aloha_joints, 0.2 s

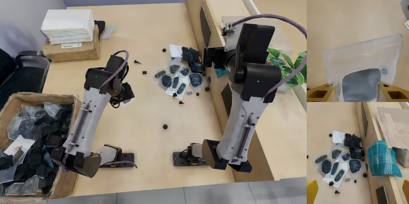R joints -8 79 128 -83 1 -9, 280 -243 474, 83 -12 -54, -6 -99 14, 94. L joints -18 73 87 -86 0 -37, 230 127 263, 30 -10 -95, 31 -93 19, 36. Camera -122 12 881, 47 -2 -88, -2 -100 1
[-0.307, 1.271, 1.526, -1.505, 0.008, -0.650, 0.39, -0.135, 1.372, 2.241, -1.442, 0.016, -0.163, 1.00]

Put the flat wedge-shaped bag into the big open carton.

[-0.005, 1.253, 1.546, -1.536, 0.007, -0.590, 0.00, -0.135, 1.372, 2.241, -1.442, 0.016, -0.163, 1.00]
